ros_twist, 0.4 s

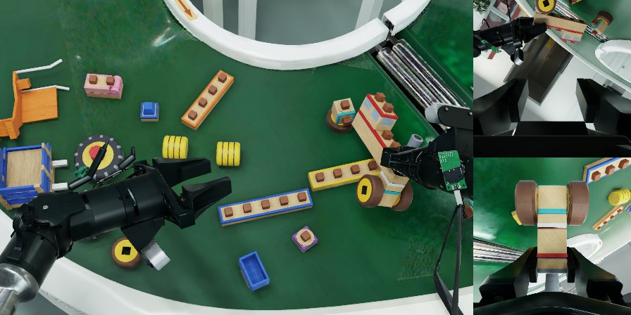R 480 -143 130, 47 47 -75, -23 88 40, 31. L 348 117 232, 57 -78 -25, 58 60 -54, 50. Camera 10 22 1019, 42 9 -90, 20 -98 0

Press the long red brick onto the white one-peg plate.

right_twist: {linear: {x: 0.055, y: -0.081, z: -0.033}, angular: {x: -0.55, y: -0.27, z: 0.25}}
right_gripper: {position: 0.000}
left_twist: {linear: {x: -0.001, y: 0.000, z: 0.001}, angular: {x: 0.00, y: 0.00, z: 0.00}}
left_gripper: {position: 0.051}
